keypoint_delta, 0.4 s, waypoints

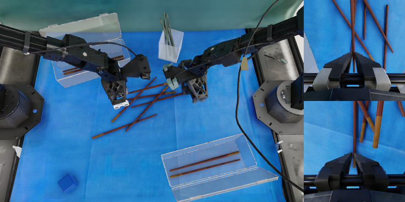R 128 779 393, -22 97 -5, -31 -2 95, 0. L -95 733 361, 17 98 5, 25 0 -97, 4. Camera 798, 1 91 42, 100 -1 0

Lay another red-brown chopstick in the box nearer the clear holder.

R502504504504500500504500500 L469490510501500504503500496
